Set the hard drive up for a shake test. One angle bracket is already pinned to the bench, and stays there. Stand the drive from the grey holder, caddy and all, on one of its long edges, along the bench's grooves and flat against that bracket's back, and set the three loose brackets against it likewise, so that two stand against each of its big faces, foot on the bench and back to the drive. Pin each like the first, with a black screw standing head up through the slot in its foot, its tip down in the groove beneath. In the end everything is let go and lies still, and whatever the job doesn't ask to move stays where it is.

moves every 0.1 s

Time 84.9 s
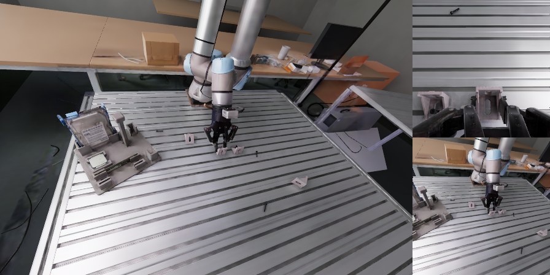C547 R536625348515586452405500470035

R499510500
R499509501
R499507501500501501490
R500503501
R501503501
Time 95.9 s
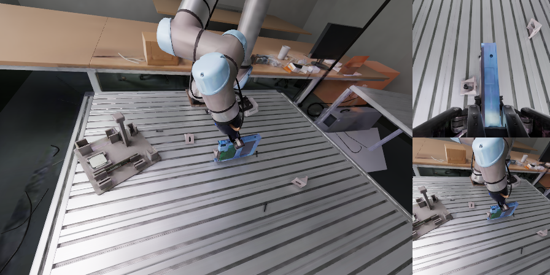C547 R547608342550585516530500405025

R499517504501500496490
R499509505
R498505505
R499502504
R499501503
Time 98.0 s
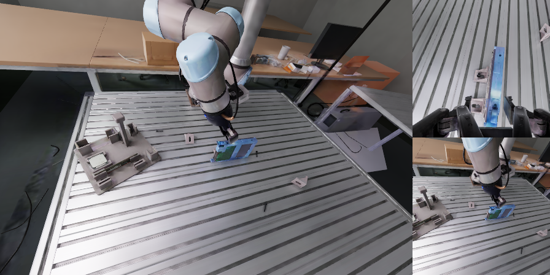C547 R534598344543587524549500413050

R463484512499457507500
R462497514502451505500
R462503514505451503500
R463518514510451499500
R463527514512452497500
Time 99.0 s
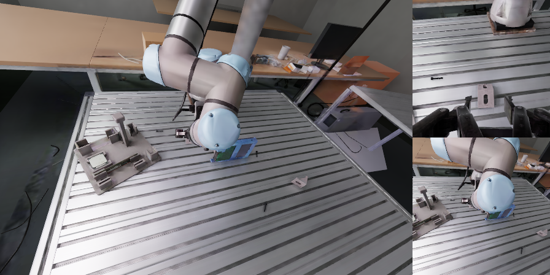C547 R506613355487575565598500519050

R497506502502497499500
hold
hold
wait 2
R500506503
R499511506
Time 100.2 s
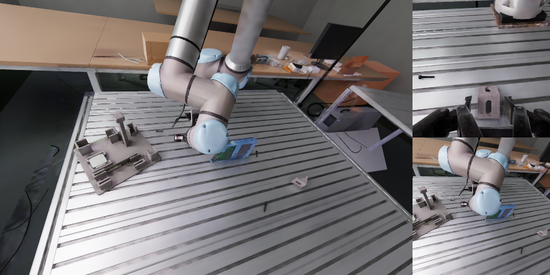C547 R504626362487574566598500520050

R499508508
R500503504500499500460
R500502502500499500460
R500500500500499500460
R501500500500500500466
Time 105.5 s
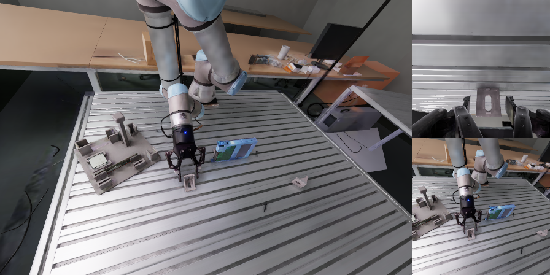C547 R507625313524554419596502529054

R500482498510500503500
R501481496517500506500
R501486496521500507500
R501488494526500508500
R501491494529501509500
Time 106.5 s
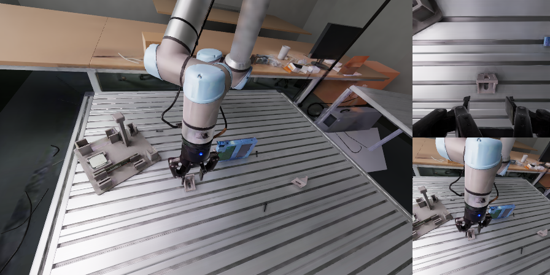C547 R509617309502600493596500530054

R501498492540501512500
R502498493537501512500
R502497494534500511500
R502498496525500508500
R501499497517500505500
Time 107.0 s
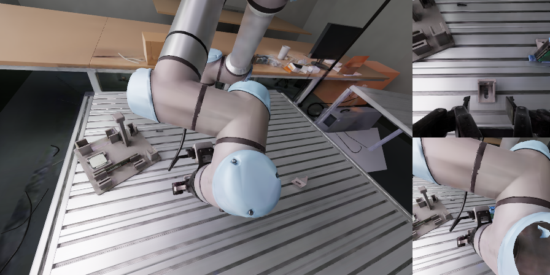C547 R510615306486589544596500529054

R500500499507501502500
R500500499503500501500
hold
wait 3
R499506503
R498511506
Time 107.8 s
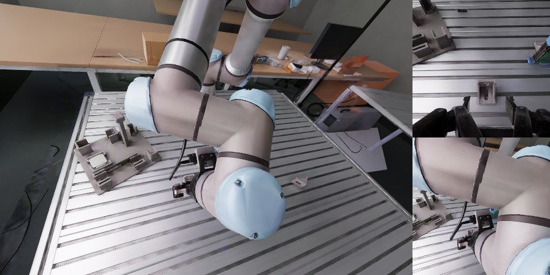C547 R510616306485587548596500529054

R497522512
R495528515500499500500
R495528516
R495523513
R497515508
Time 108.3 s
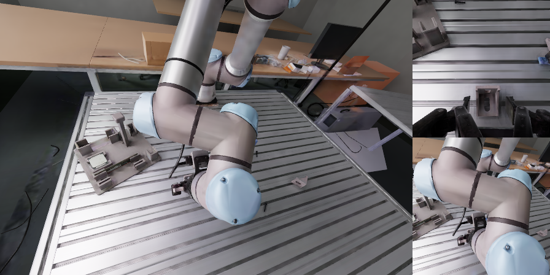C547 R508627312485587548595500530054

R498509505
R499504503500499500460
R499502502500499500460
R499501501500500500460
R500499500500500500463
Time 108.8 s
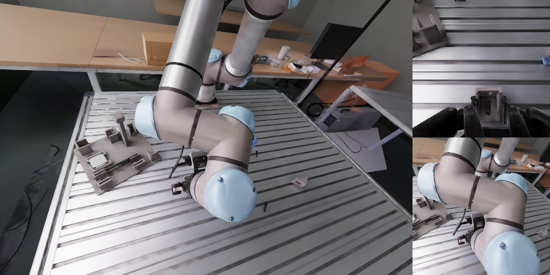C547 R508629313484587548595500531035

R500500500500500500465
R500500500500500500465
R502496501500500500465
R505492503
R519486511
R531484518
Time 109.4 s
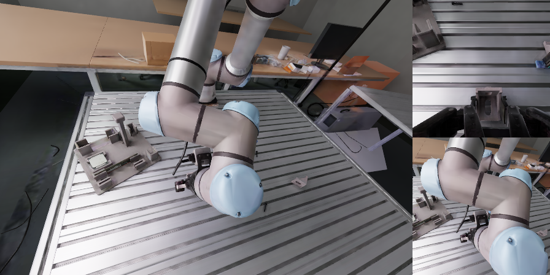C547 R511626315484586548595500531035

R548488528500501500490
R557495532
R560501534
R556504531
R540503523
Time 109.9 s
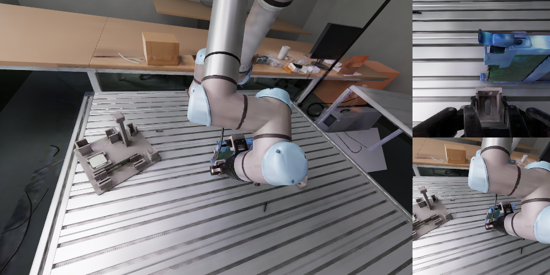C547 R536625329485586548595500530035

R528502516
R512500507
R506500504
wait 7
R499501501
R499502502
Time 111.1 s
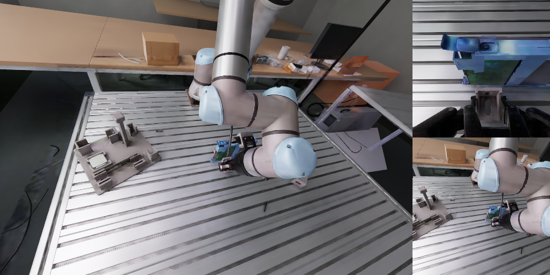C547 R541625332485586548595500530035

R498505504500501500490
R497507505
R497507506
R497506506
R498503504
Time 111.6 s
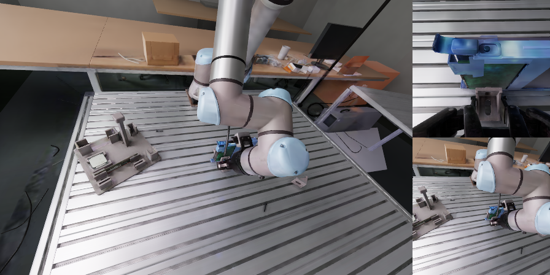C547 R540628335485586548596500529035

R498501503
hold
hold
R499500499500500499515
R499500499500500499515
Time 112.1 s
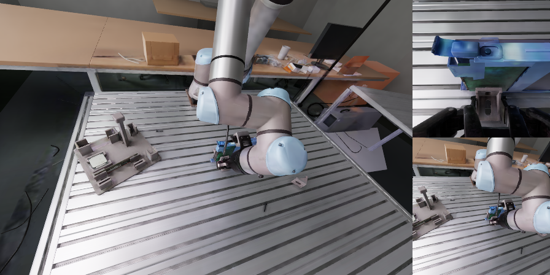C547 R540628335486587548596500529037

R499500500500500499515
R500500500500500500511
hold
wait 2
R501495498
R501491495
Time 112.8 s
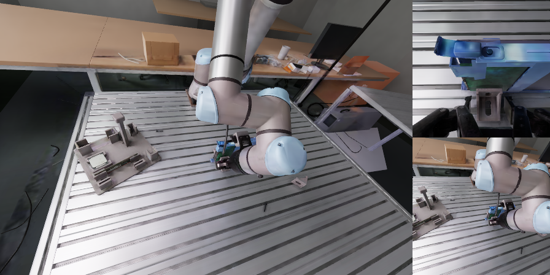C547 R540627335486586548596499529050

R508481491497501501500
R514476488495502502500
R531476489487506506500
R542481491481510509500
R558489496472514511500
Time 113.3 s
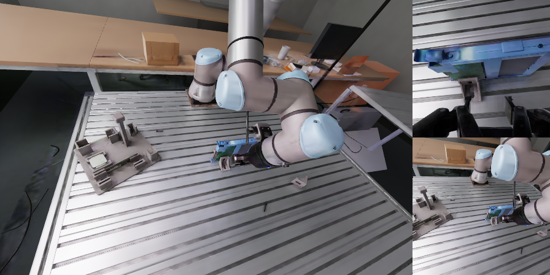C547 R552618330482593533597512519050

R564494498468516512500
R570497500465517510500
R570496499465518509500
R570497500465518506508
R570497500464518505508
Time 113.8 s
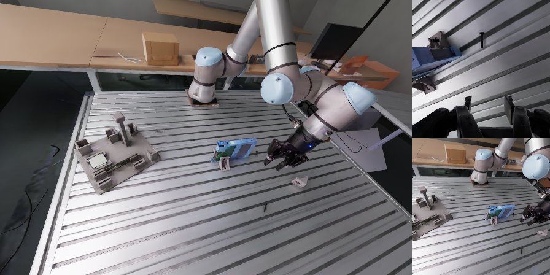C547 R580616329471595491595527484050

R569499500464517502508
R569498500464516501500
R564498500466514499500
R560497500468512498500
R543499500477508498500
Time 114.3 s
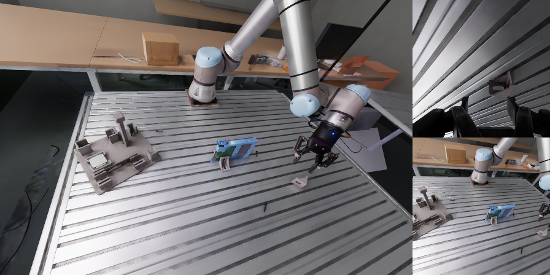C547 R613615329463576446586506449058

R530500500485505498500
R512501500494502499500
R505501501497501499500
hold
hold
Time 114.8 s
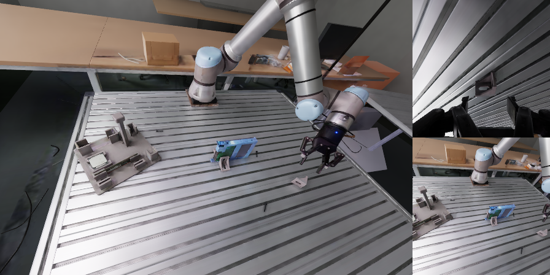C547 R618614329462571441584500446058

hold
hold
R498506497
R496511494
R490522487501499501500
R487529483
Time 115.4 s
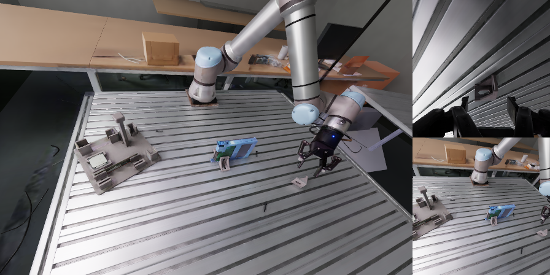C547 R616619326462571440584500446058

R487528482
R490522485500499500500
R493514491
R495509494
R498504498500500500460
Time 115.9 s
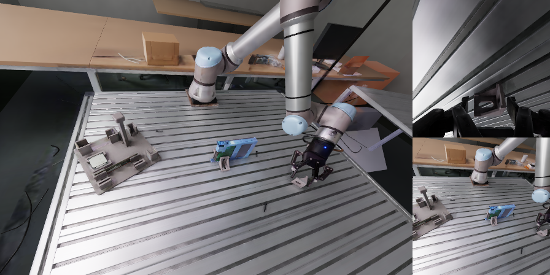C547 R613627321463571440585500447058

R499502498500500500460
R499501499500500500460
R499501500500500500460
R499501500500500500460
R500501500500500500460
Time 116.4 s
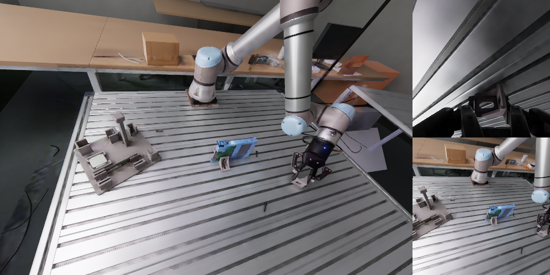C547 R613627320463571440585500447041

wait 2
R499496500501500501490
R498492500502499502490
R493485503510494508490
R489479504516488513490
R480480507529479522490
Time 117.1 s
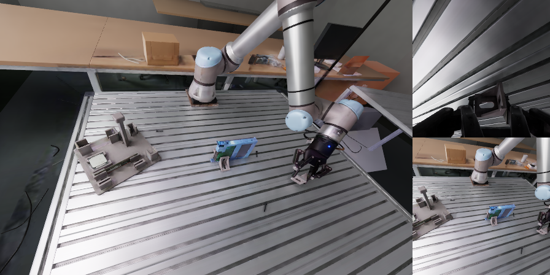C547 R609623322459575447589519458041

R474484509536473527490
R469489511543468529490
R469492511545467526490
R468496511548466523490
R469498511549466520490
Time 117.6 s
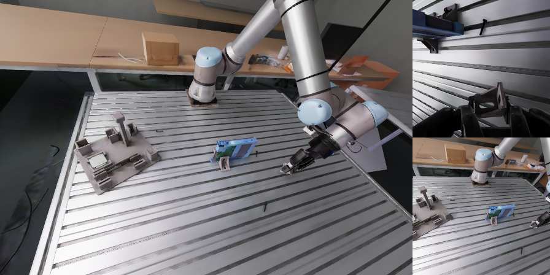C547 R596620327446581476577559525041

R468503512551466516490
R469507512552467513490
R470510511550470509490
R472511511548472506490
R479509508536480503490
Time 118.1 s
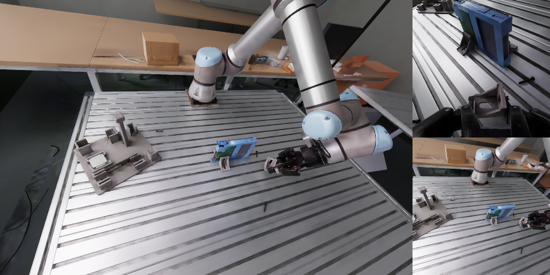C547 R581623333433574512532514594041

R486507505525486502490
R494503501510494501490
R498501500504498500490
hold
hold
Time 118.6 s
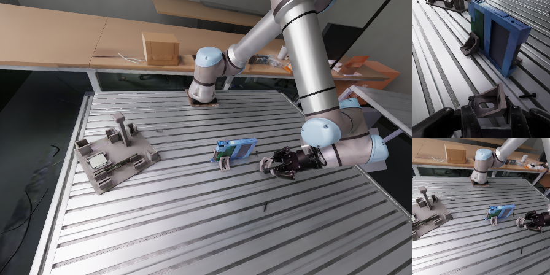C547 R579625334431571517524500597041

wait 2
R500501499
R500503499
R501507499499502498490
R501511500499503498490
R500511501499503498490
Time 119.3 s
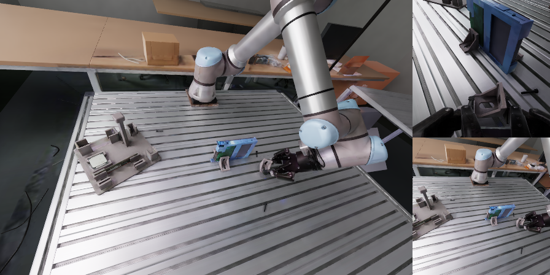C547 R579627334433572518527501596041

R500509501
R499505501
R500503501
R500501501500500500517
R500501501500500500517
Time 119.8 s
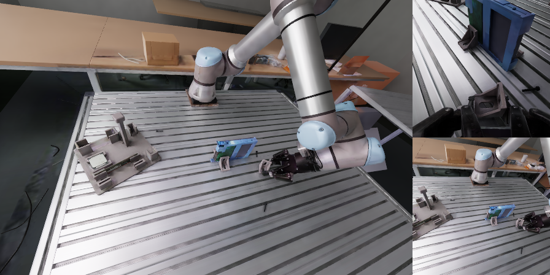C547 R579628334434573518527501596043

R500501501500500500517
R500501501500500500513
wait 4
R500494500500501499500
R500486500499503499500
R500468499494512496500
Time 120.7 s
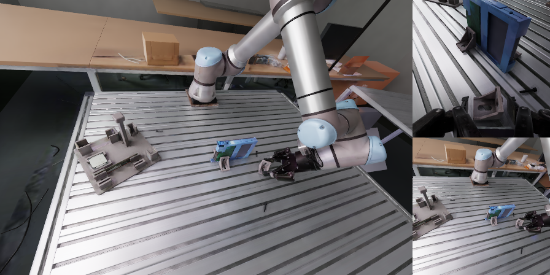C547 R579626334435574520530501595058

R500455497490520493500
R500453495486532489500
R500459493485540487500
R499476491487547488500
R499490490490549489500
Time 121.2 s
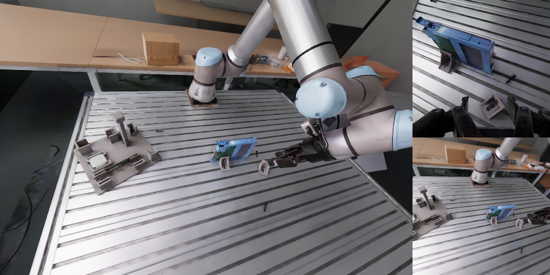C547 R579610332464587533578509562058

R498506490496551491500
R499511490498551492500
R499514493503548495500
R499515495506545496500
R499510497507533497500
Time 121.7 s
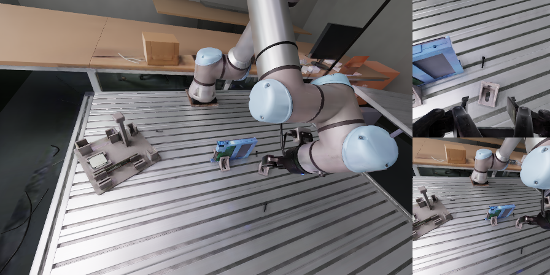C547 R579614329504589546600500491058

R499506498506523498500
R500502499503509500500
R499501500502504500500
hold
hold
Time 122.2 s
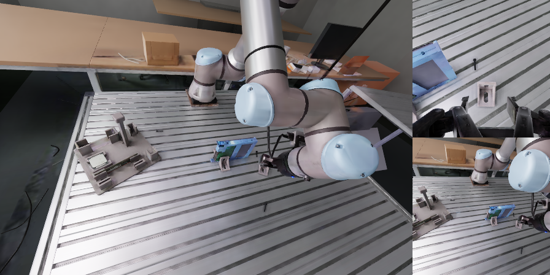C547 R579615328512586549597500477058

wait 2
R500506501
R501511504
R502522509
R504528513500501501500
R504527513
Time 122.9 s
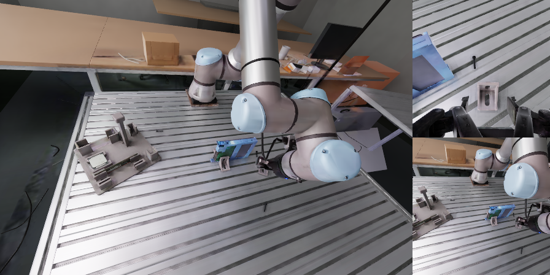C547 R580623331512587549597500476058

R504522512
R502514508
R502509506
R501504503500501500460
R501502502501501500460
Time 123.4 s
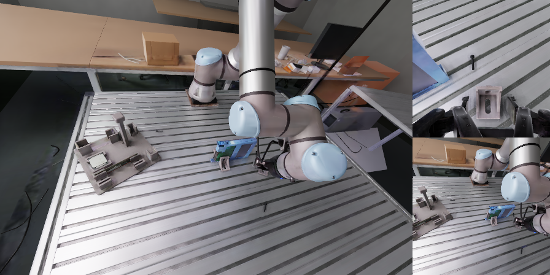C547 R581628334512587549597500476049

R500501501501500500460
R500500500500500500460
R500500500500500500465
R500500500500500500465
R500500500500500500465
